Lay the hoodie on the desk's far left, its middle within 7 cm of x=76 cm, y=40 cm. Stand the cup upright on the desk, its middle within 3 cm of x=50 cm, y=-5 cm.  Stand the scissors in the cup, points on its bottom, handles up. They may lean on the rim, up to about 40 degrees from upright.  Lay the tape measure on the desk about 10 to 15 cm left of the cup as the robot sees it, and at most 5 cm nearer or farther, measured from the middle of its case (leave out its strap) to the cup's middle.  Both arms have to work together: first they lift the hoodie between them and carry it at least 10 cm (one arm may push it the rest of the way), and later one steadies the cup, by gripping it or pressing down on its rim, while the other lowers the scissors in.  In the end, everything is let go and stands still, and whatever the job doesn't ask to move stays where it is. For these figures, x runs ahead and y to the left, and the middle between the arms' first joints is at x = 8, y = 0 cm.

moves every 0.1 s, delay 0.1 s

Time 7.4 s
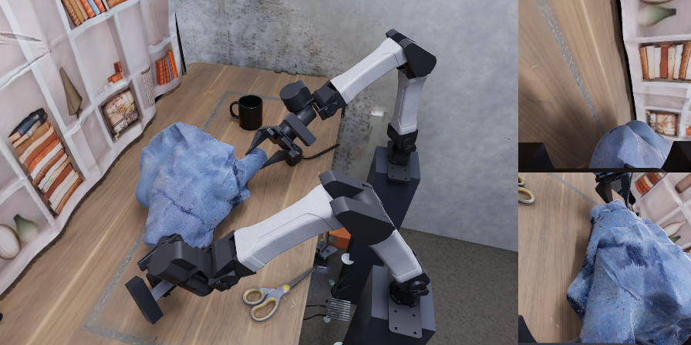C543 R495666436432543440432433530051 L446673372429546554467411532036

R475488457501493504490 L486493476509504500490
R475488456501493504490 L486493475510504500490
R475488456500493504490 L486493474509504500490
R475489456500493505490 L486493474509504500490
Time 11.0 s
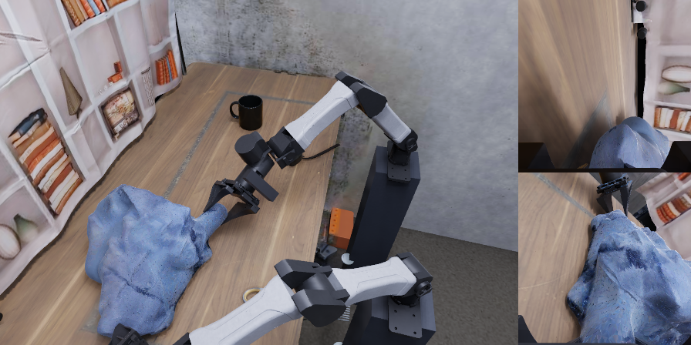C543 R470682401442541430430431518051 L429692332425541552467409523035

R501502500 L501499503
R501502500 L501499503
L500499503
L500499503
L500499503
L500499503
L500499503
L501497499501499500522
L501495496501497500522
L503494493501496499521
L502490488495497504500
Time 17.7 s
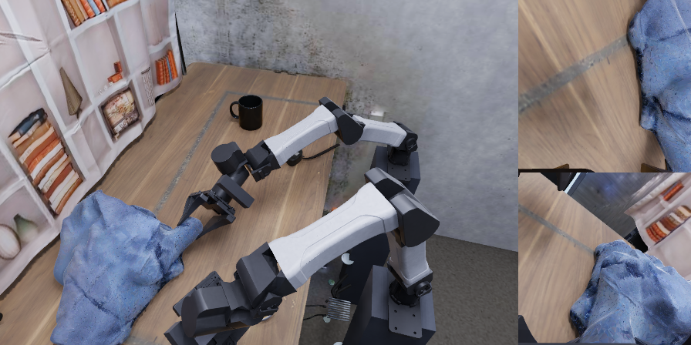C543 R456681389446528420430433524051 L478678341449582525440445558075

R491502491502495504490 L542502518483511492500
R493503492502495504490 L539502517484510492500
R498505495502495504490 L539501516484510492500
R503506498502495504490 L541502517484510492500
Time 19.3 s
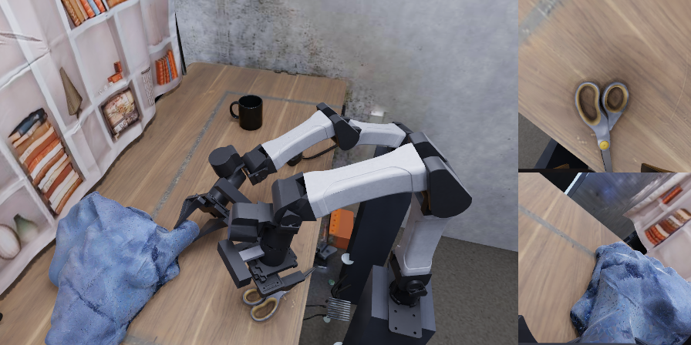C543 R454682388447526419431432523051 L511680359483598496453495588075

R504502499502497501490 L517500505496502498500
R503502497502497501490 L517500505496502498500
R502502497 L515500504497501499500
R501501498 L513500502
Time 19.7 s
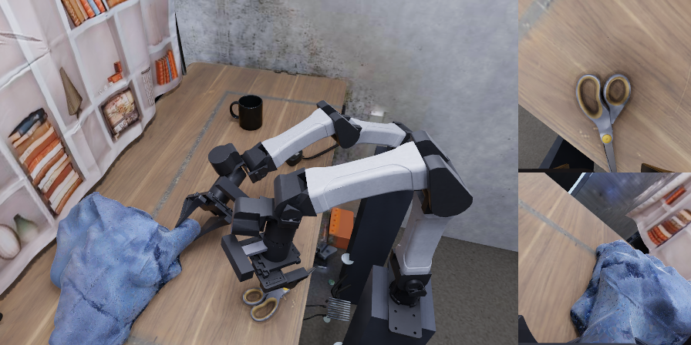C543 R455682389449527419430432521051 L514680360485599493455500589075

L511500501
R499501499 L510500502
L510500502
L510500502
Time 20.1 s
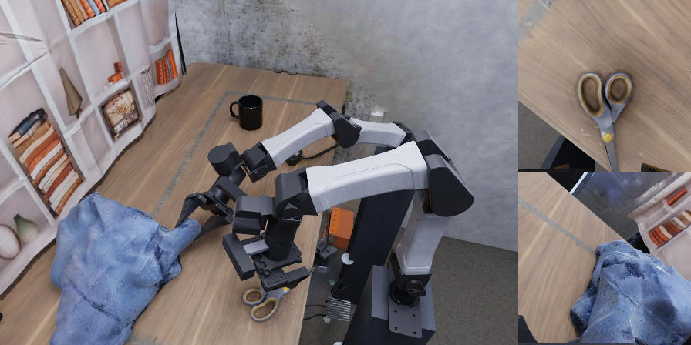C543 R455682389449528419430431520051 L515680360485599492455501589075

L507499502
L504499501
hold
hold
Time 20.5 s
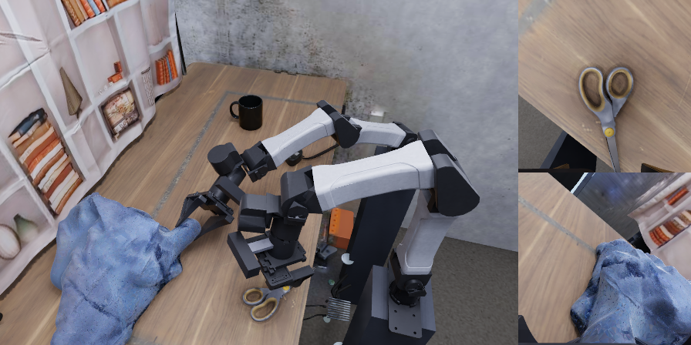C543 R455682389449528419430431520050 L517680360485598492455501589075

R499501499
R499501498
R499501499
hold
R502502500499500501525 L491509495
R505503502499500501525 L482518491
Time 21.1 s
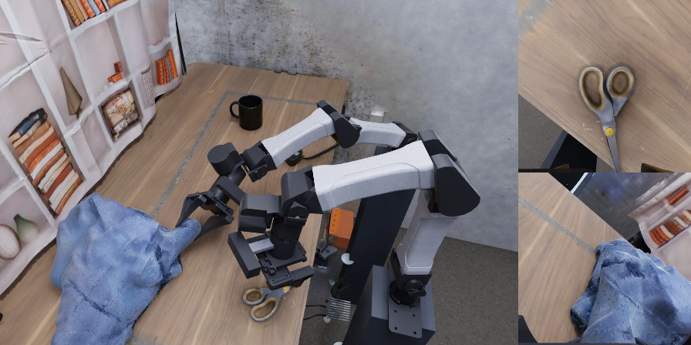C543 R455682389449528418430431520051 L517680360485598491455501589075

R511502511500501500523 L481530490
R518502522500502496500 L488540491500500497500
R521484531499502497500 L496543493500500496500
R523479537498502495500 L500542494500500496500
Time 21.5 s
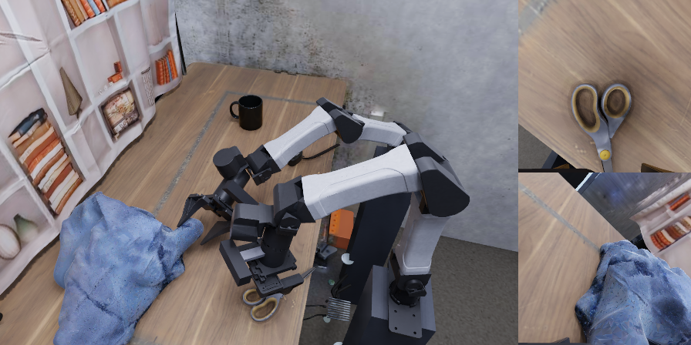C543 R458685390450527418433428517075 L511688359482598491455499589075

R521474543498503495500 L501534495500500496500
R519470546498504496500 L501527495500500496500
R514470539498504498500 L500519494500500497500
R518473537499506495500 L499516494
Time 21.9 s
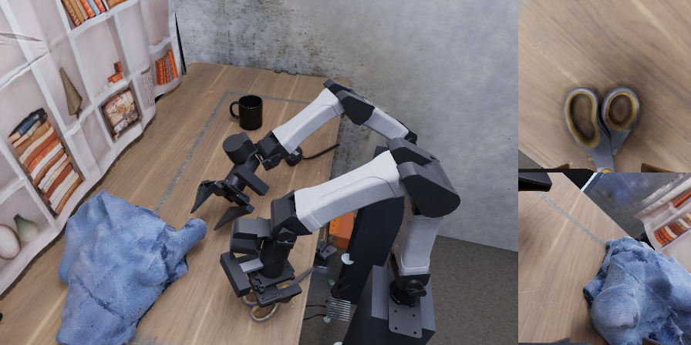C543 R465682401452530418430431516075 L511696359483598491455500589075

R523479539500507492500 L500515495
R528485543501509489500 L500515495
R528488546502510487500 L501516495500501497500
R528491548502512487500 L500515495
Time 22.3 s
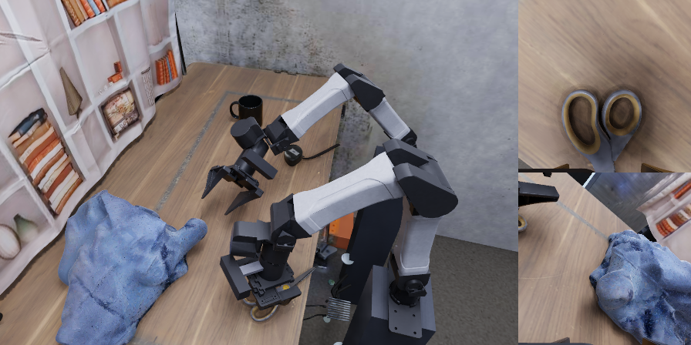C543 R472679410452536420425436516075 L511698359483598491454500589075

R528492548502513487500 L500516495500501497500
R520492537502511490500 L500513495
R520494537502512490500 L501512495
R523496541503513489500 L501510495
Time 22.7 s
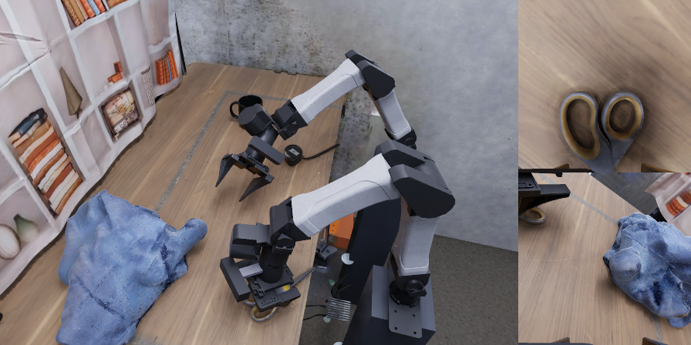C543 R480678420452545424419444518075 L511700359483598491455500589075

R529498548504514486500 L500509495
R519494540503513490500 L500509495
R519493540503513491500 L500509495
R525497541503514489500 L500507496
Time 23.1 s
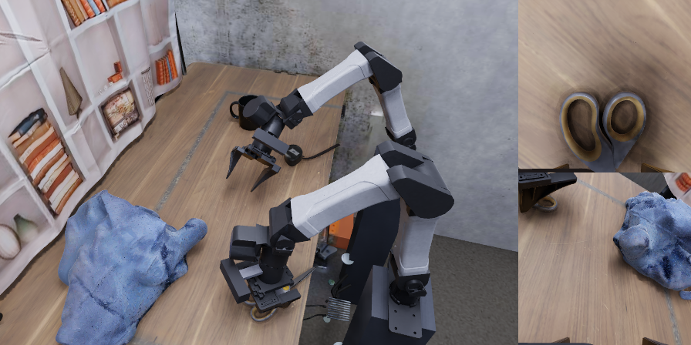C543 R487679429454554429414453521075 L511701359484598491455501589075

R531500546504514487500 L500504498
R522497538503513491500
R521497539504513491500
R527499541505513489500
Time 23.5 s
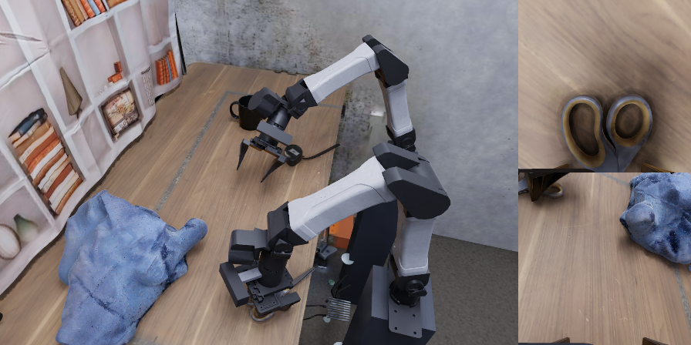C543 R494679439456562435411463525075 L511702358485598491455501589075

R532501546505514486500
R522498538504513491500
R522498538505512492500
R528501540506512490500
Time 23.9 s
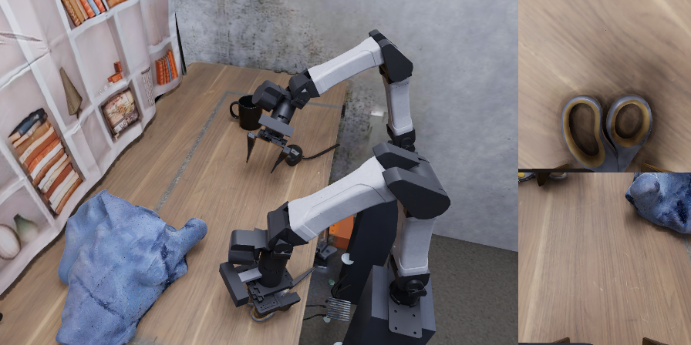C543 R501680448460569440409472530075 L511702358485599491455501589075

R533502546507513487500
R524500538505512492500
R523499537506512492500
R529500539506512490500
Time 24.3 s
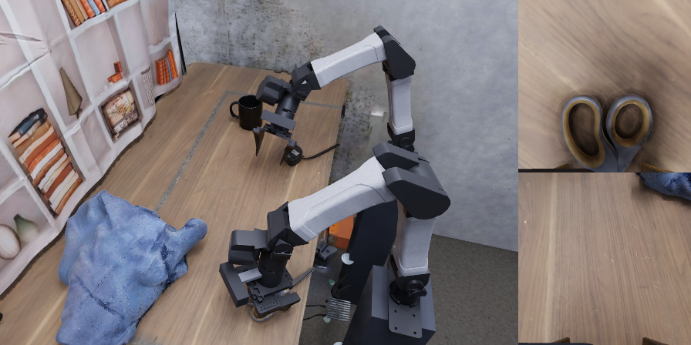C543 R508681457465576446408481534075 L511702358485599491455501589075

R534501545507513488500
R524498537506512493500
R525499536507511492500
R531501538507511489500
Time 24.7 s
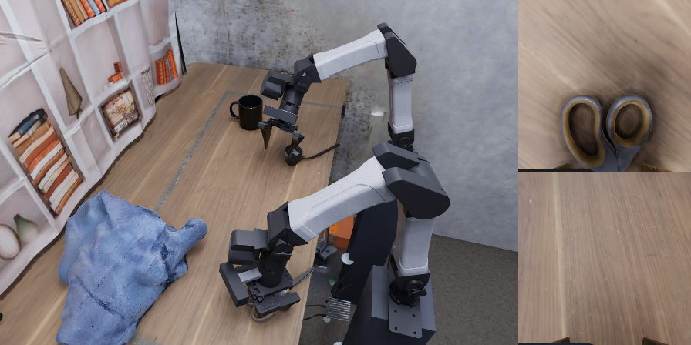C543 R515681466470582451409490540075 L511702358485599491455501589075

R535502544508513487500
R523498537507511493500
R520505533508510494500
R522513531507510493500
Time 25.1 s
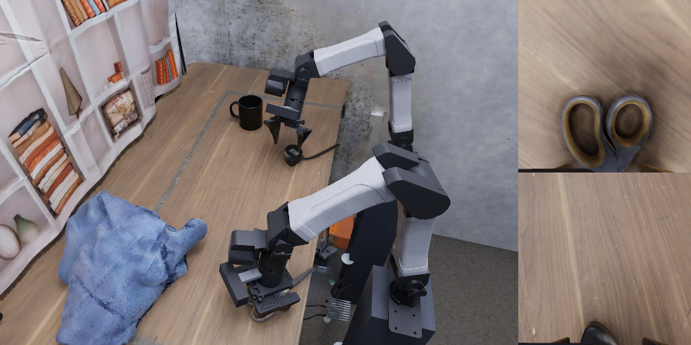C543 R523684476477587457411499545075 L511702358485599492455501589075

R523514527506509492500
R521521520505508493500
R515525511504507495500
R514526508504506495500
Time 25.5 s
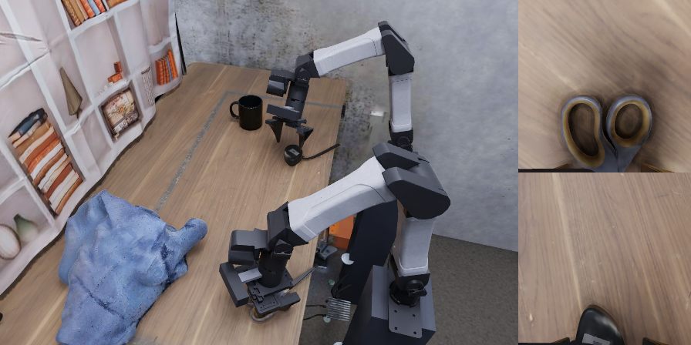C543 R525687481478589460412500548075 L511702358485599492455501589075

R514525507503506495500
R514525507503506494500
R515525507503506494500
R515520507503506493500
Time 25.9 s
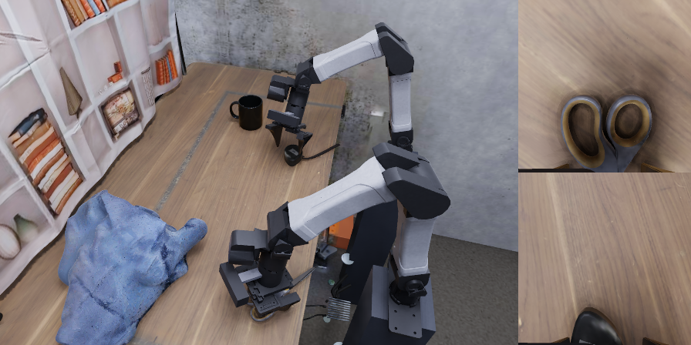C543 R525692481477589461412498548075 L511702358485599492455501589075

R515518507502507493500
R514518507502507494500
R514520507502507494500
R515521506502506494500
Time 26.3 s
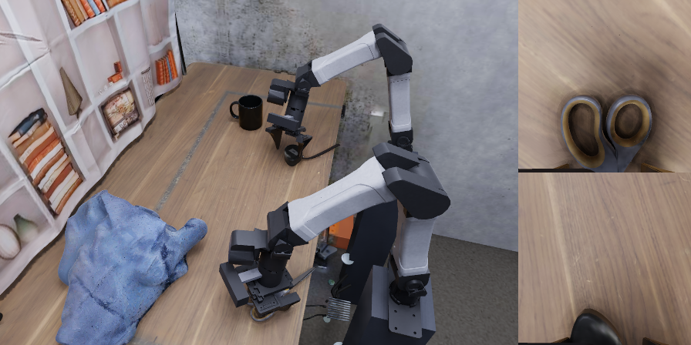C543 R525694481477589461412498548075 L511702358485599492455501589075

R515520506502506494500
R515516506502506494500
R515513506502506493500
R514512507502507494500
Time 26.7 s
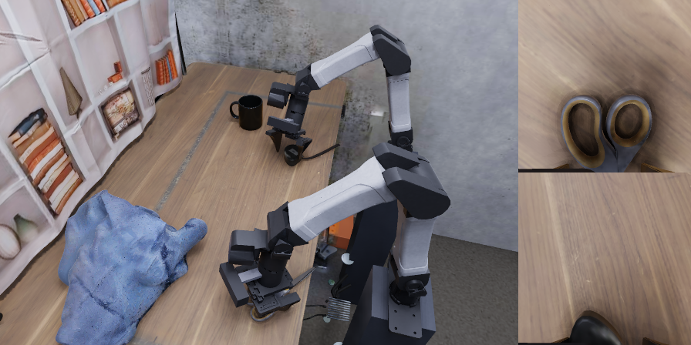C543 R525697481477589461412499548075 L511702358485599492455501589075

R514511507502507494500
R514510507502506494500
R514510506502506494500
R512508505502506495500
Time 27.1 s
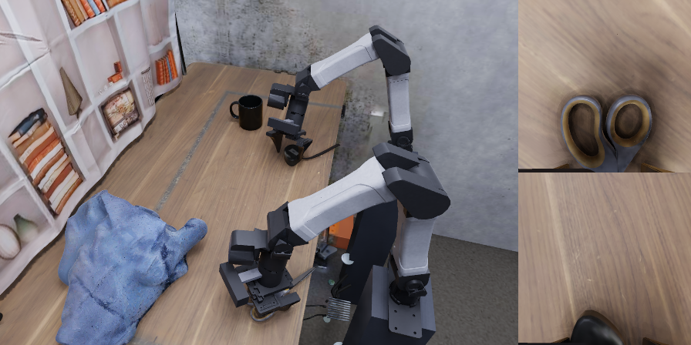C543 R526698481478590461412500548075 L511702358485599492455501589075

R508505504502505497500
R503502503501503498500
R500499502
R499498501
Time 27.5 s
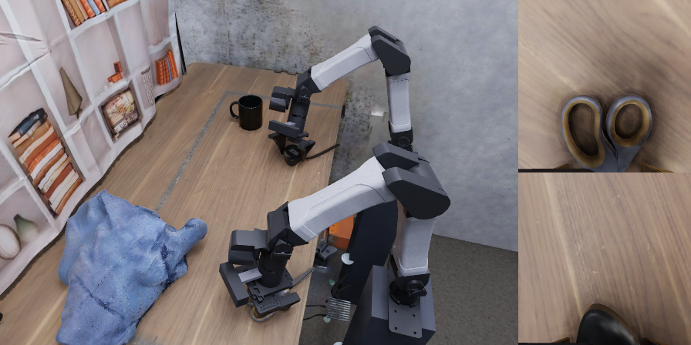C543 R529700482481591464415503552075 L511702358485599492455501589075

R499498501
R499498500
R499498500
R499498500
R499498500
R498498500
R498498500
R498498500
R498498500500500501460 L500499500500500500460
R498497500500500501460 L500498500500500500460
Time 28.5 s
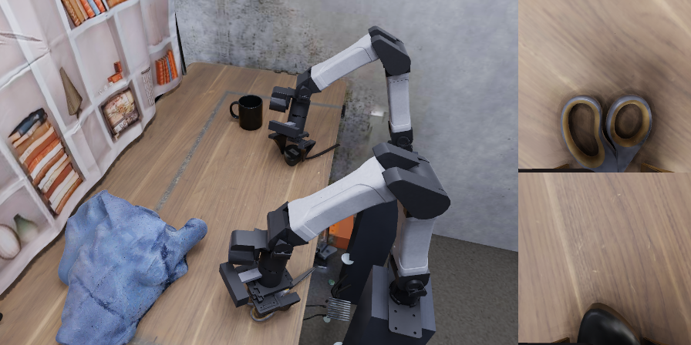C543 R529700482481591464415503552067 L511702358485599492455500589067

R498498500500500501460 L501497498499499500460
R498498500500500501460 L501497499499500500460
R498485500500500501460 L501497499500500500461
R498471500500500501460 L501498499500500500462
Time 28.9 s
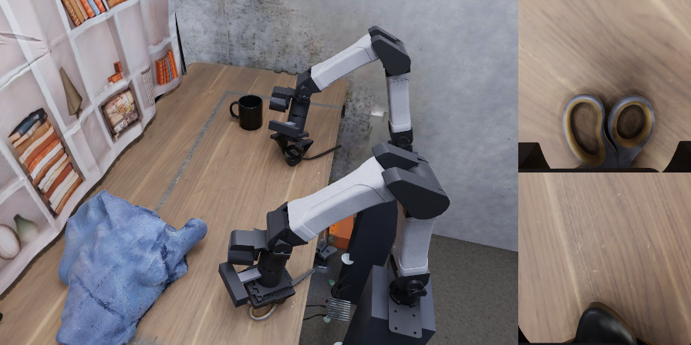C543 R530700482482592464415504552057 L511702358485599492455500589039

R489459492500503503490 L502484500500500500462
R480452483501506506490 L502469500
R474461472501510506490 L499461500499500501466
R475474461501513505490 L489454500499500507476
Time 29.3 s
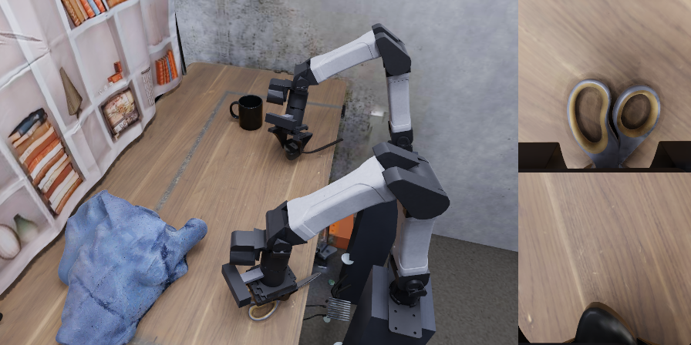C543 R526690479481592465417504556057 L515700358493599492455504589025

R477485458500515503490 L485451500499500509476
R484492470500514501490 L487458500499500509476
R483496471500515500490 L488458500500500510490
R481501469500516499490 L491456501500500508490
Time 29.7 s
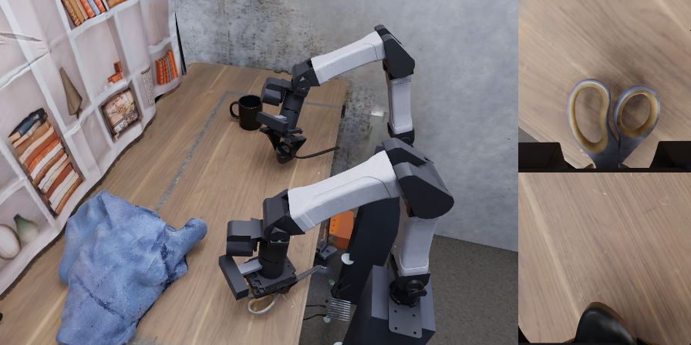C543 R520686469474591468424501565057 L514692358492599492455504589025

R477502462500517499490 L492451501500500508490
R483501469500513499490 L489457501500500510490
R482500469500514499490 L490467501500500510490
R480500468500515500490 L493475501500500508490
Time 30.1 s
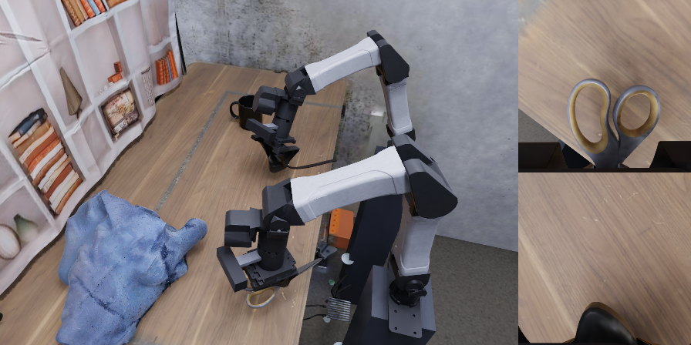C543 R514687459471591472433502574057 L513685358491599492455503589025

R476501461500517500490 L495478501500500507490
R484501468500513500490 L494478501500500507490
R483501468500514500490 L494481501500500507490
R481500467501515500490 L496488501500500505490
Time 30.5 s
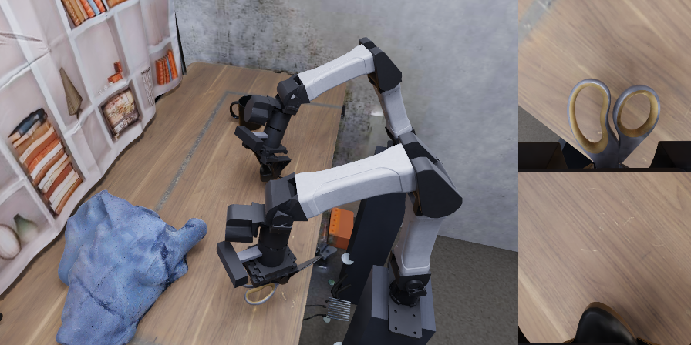C543 R508687449468592475442502581057 L512681358488599492455502589025

R477500461501516500490 L499496501
R485502468500513500490
R485504468500513500490
R482505467501515500490
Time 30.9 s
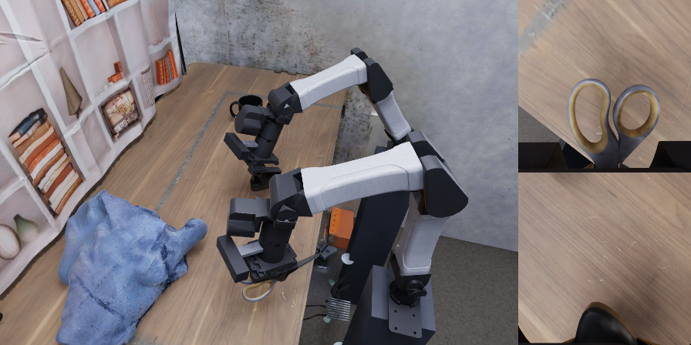C543 R502687439466592480453502588057 L512679358485598492455501589025

R478505464501516501490
R486505471500512501490
R493512480500508501490
R495517489500506501490
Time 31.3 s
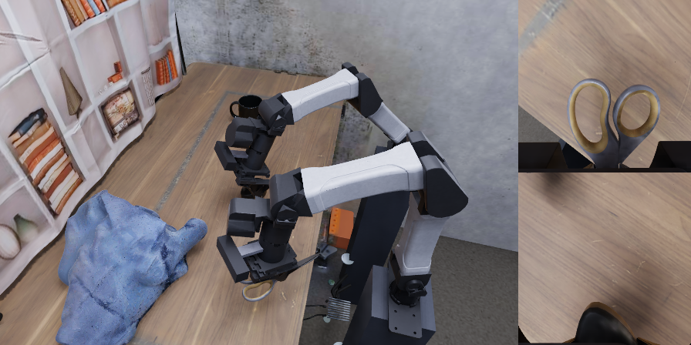C543 R496688430464592485464501593057 L512679358485598492455501589025

R495521491501505501490
R499521491501503499490
R504523493502501498490
R505523493
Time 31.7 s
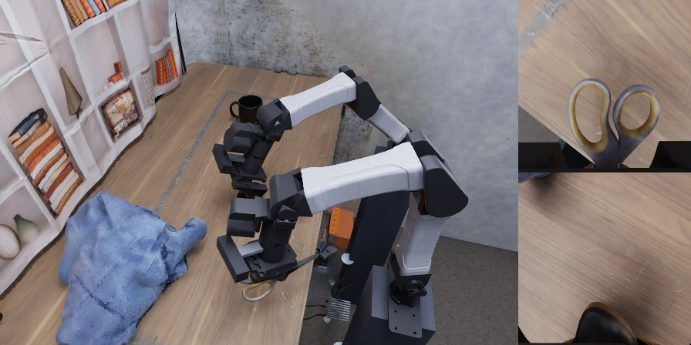C543 R493691429461591486468501595057 L512679358485598492455501589025

R506522494
R508521495502500497490
R508520495501500497490
R507521494
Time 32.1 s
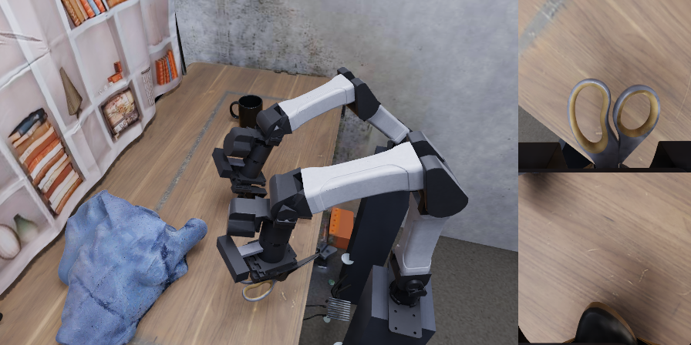C543 R493694429460591486469501595057 L512679358485598492455501589025

R508523495502499497490
R508520495502499497490
R508517495502499497490
R508515495502499497490
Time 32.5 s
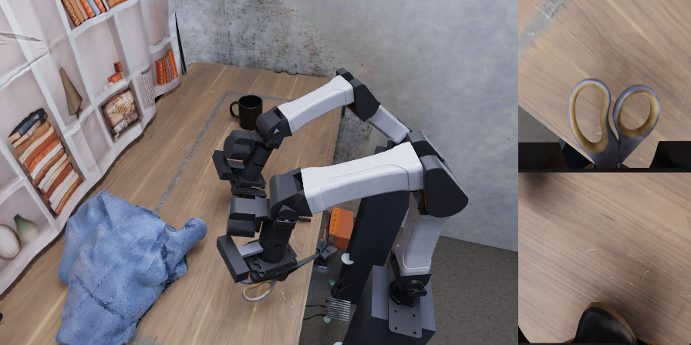C543 R493696429460591486469501595057 L512679358485598492455501589025

R508514495502499497490
R508514495502499497490
R508514495501499497490
R507513496
R505509497
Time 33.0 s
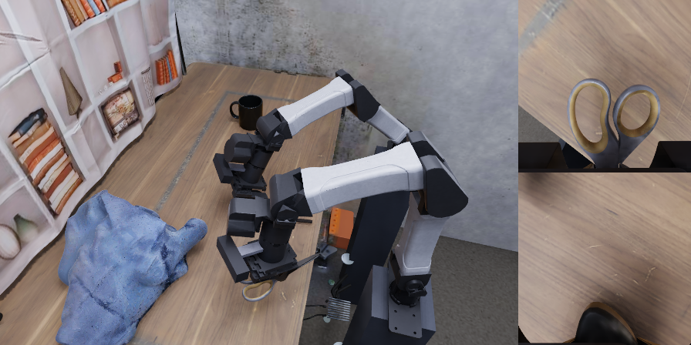C543 R495699428462592487468500595057 L512679358485598492455501589025

R501503499
hold
hold
R500498500500500500517 L498497506501503503490
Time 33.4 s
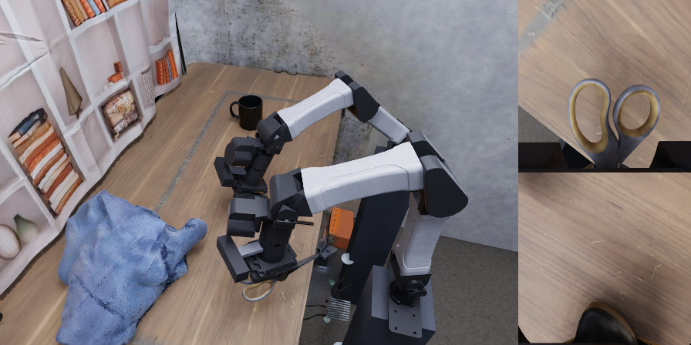C543 R495700427463592487468500595057 L512679358485598492455501589025

R500496500500500500517 L496493512503507507490
R501485500500500500516 L492488519505512513490
R501473500 L492483527507516517490
R498458499 L497481531508519518490
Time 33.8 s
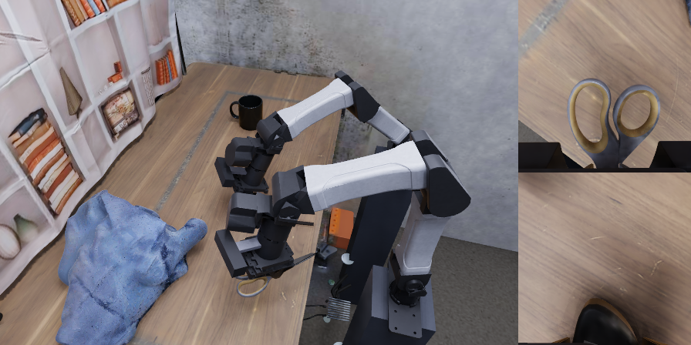C543 R497700428465593488468500595073 L508677360476597494459495591025

R492447496498500505500 L499483532508521517490
R492446504498500506500 L500486531508521516490
R494450512498501506500 L500487531507521515490
R496462513499501505500 L503492524506516510490
